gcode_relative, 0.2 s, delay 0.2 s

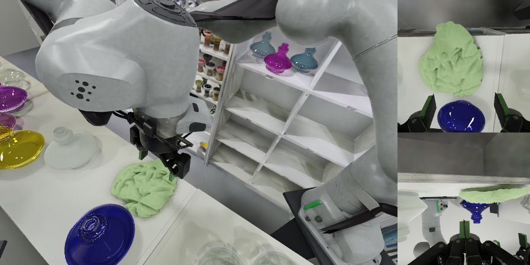R 336 57 76, -82 40 -41, -44 -90 1, 0. L 142 9 142, 7 7 -99, -70 -71 -10, 88. Camera -112 2 538, 65 -21 -72, -20 -97 10

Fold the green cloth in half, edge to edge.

T1 G91 G1 X-13.6 Y9.1 Z-4.4
T2 G91 G1 X-5.2 Y-6.0 Z-22.1 A2.9 B-3.5 C-0.1 S47.6
